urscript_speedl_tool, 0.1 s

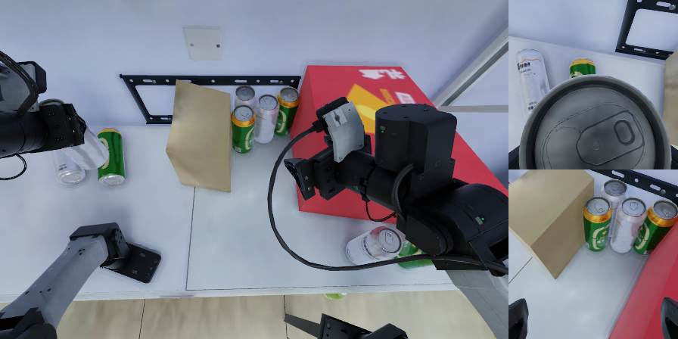R 122 386 231, -44 61 66, 83 -1 56, 91. L -331 403 278, -13 77 63, 97 -1 22, 67. Camera 693, 5 89 45, 100 -6 0

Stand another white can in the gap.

speedl(in_tool([-0.081, 0.048, -0.100, -0.09, -0.02, 0.05]), a=5) # right
rq_move(17) # right
speedl(in_tool([0.058, 0.100, -0.032, -0.24, 0.01, 0.21]), a=5) # left
rq_move(190) # left
